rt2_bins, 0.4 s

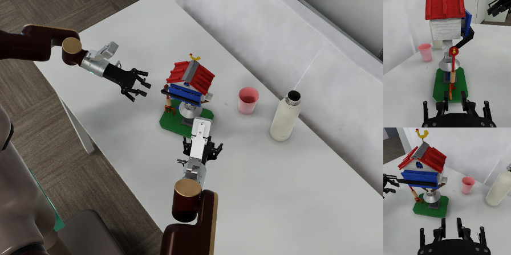R 493 -125 225, 66 58 -48, 66 -75 0, 22. L 488 170 129, 50 -80 -32, -86 -51 -6, 25. Camera 154 -519 1218, 30 39 -87, 80 -60 0

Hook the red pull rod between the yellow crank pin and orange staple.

1 128 128 128 128 128 128 166 128 128 128 128 128 128 154
